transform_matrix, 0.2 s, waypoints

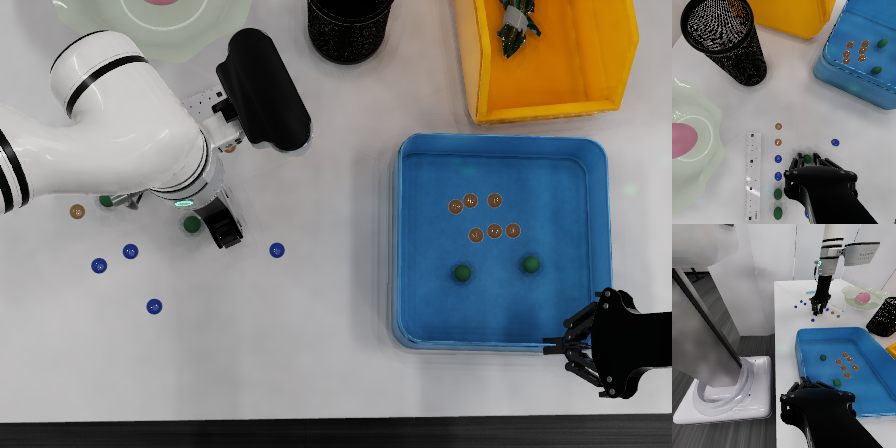R 218 -216 51, 2 67 -74, 100 -3 1, 3. L 349 80 13, 4 -10 -99, -91 -42 1, 19. Camera 149 2 850, 22 -3 -98, -1 -100 3
right matrix: 0.015 1.000 0.024 0.218 0.742 -0.027 0.670 -0.216 0.670 0.008 -0.742 0.051; gripper: 0.003
left matrix: 0.416 -0.908 0.038 0.349 -0.903 -0.418 -0.097 0.080 0.104 0.006 -0.995 0.013; gripper: 0.019

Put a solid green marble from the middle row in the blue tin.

right matrix: 0.008 1.000 0.012 0.217 0.743 -0.014 0.669 -0.216 0.669 0.003 -0.743 0.051; gripper: 0.000
left matrix: 0.415 -0.909 0.037 0.348 -0.904 -0.417 -0.098 0.077 0.105 0.007 -0.994 0.026; gripper: 0.005
